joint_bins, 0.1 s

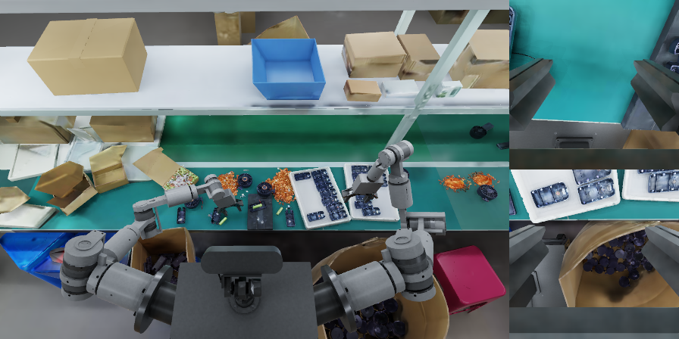R joints 131 -52 -82 -99 51 138 28, 407 -469 296, 2 2 -100, -2 -100 -2, 74. L joints 36 87 -24 -56 -58 67 -77, 474 97 43, 1 -21 -98, 23 -95 20, 65. Camera -162 -30 1439, 54 1 -84, 0 -100 -1

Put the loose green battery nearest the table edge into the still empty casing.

128 128 128 128 128 128 128 255 129 126 127 126 126 132 111 230
